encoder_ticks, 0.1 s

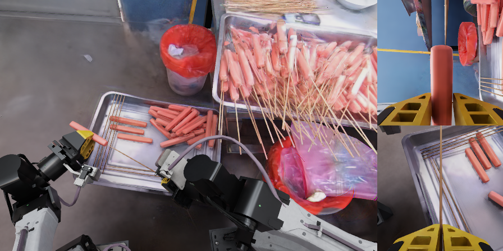R joints 55 47 48 -40 1 0, 156 -8 416, 45 63 -63, 82 -58 1, 1. L joints 24 60 21 32 71 97, 288 189 416, 69 -73 -4, -2 4 -100, 17. Camera -13 -8 995, 47 -11 -87, -12 -99 6
2672,2583,2595,1589,2058,2047,1,2326,2733,2287,2415,2860,3152,17

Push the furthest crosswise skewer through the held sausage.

2672,2584,2595,1589,2056,2045,0,2312,2713,2268,2418,2840,3146,14
